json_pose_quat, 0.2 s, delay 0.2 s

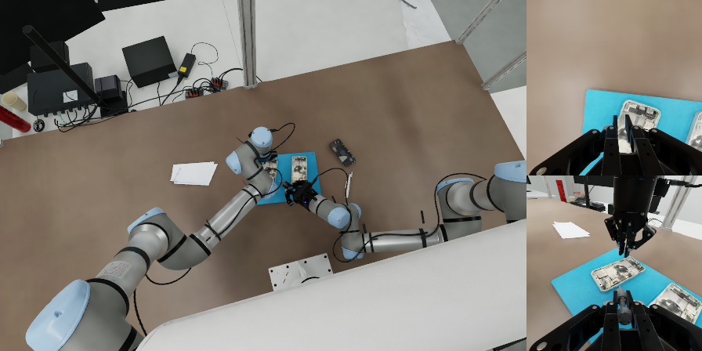R 433 -40 62, 72 42 -56, 55 -83 9, 17. L 576 33 40, 4 -2 -100, -5 -100 2, 16. Camera 137 165 1337, 28 -9 -96, -26 -97 1
{"right": {"position": [0.433, -0.040, 0.062], "rotation": [0.098, -0.839, -0.276, -0.459], "gripper": 0.017}, "left": {"position": [0.576, 0.033, 0.040], "rotation": [0.009, 0.999, -0.023, 0.023], "gripper": 0.016}}

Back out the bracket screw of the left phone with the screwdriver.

{"right": {"position": [0.426, -0.045, 0.033], "rotation": [0.120, -0.847, -0.222, -0.468], "gripper": 0.000}, "left": {"position": [0.578, 0.028, 0.040], "rotation": [-0.001, 0.998, -0.052, 0.025]}}
